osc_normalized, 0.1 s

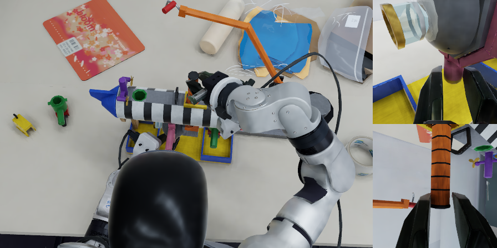R 335 -32 303, 68 54 -49, -62 78 -1, 19. L 343 14 61, 78 -61 -11, -62 -79 -2, 18. Camera -101 -28 893, 50 1 -87, 3 -100 0

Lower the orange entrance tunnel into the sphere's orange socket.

[0.003, -0.001, -0.018, 0.000, 0.000, 0.000, 0.70, 0.000, 0.000, 0.000, 0.000, 0.000, 0.000, 0.63]
